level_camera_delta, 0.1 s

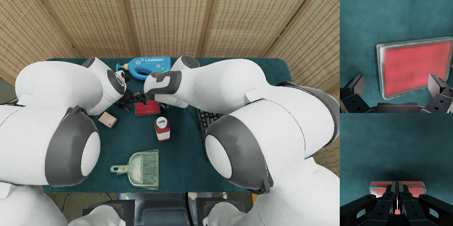R -41 824 382, -34 94 -4, 13 0 -99, 1. L -160 829 362, 39 92 -10, 92 -37 12, 85. Camera 861, 0 93 37, 100 0 0

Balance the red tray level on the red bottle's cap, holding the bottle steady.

R499503501500500500499 L500500500500500500498
